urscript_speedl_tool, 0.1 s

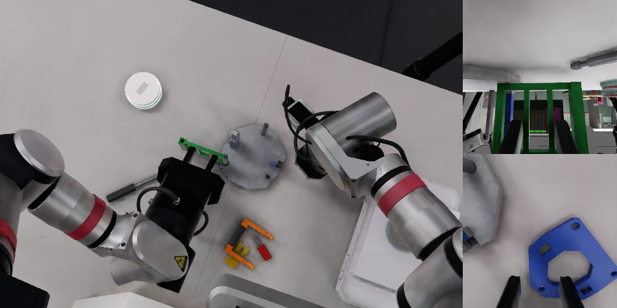R 175 1027 157, 0 100 0, 78 0 63, 38. L -55 998 150, 30 56 77, -93 1 35, 31. Camera 1067, 0 99 16, 100 0 0

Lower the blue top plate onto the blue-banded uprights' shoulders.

speedl(in_tool([0.001, -0.004, 0.007, 0.00, 0.00, 0.00]), a=5) # right
rq_move(142) # right
speedl(in_tool([0.000, 0.000, 0.000, 0.00, 0.00, 0.00]), a=5) # left
rq_move(255) # left
